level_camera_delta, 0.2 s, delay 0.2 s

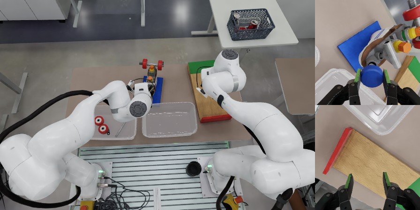R 309 972 537, 0 100 0, -70 0 72, 59. L -50 974 535, 7 77 63, 57 -55 61, 44. Camera 1179, 1 90 43, 100 -1 0

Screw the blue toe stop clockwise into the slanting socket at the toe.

R500500500500500500499 L501507506500500500461
